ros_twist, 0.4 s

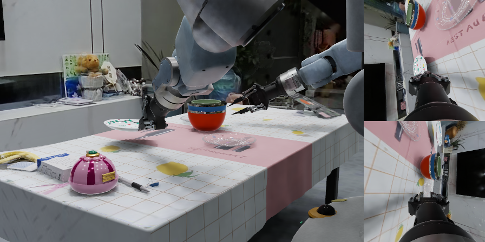R 547 -307 50, 86 25 -45, 43 13 89, 28. L 572 125 55, 77 -32 -56, -51 22 -83, 2. Camera -150 925 281, 58 -79 -19, -81 -59 0

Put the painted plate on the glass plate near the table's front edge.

right_twist: {linear: {x: 0.000, y: 0.000, z: 0.000}, angular: {x: 0.00, y: 0.00, z: 0.00}}
right_gripper: {position: 0.029}
left_twist: {linear: {x: -0.014, y: -0.010, z: -0.001}, angular: {x: 0.01, y: 0.01, z: -0.02}}
left_gripper: {position: 0.000}
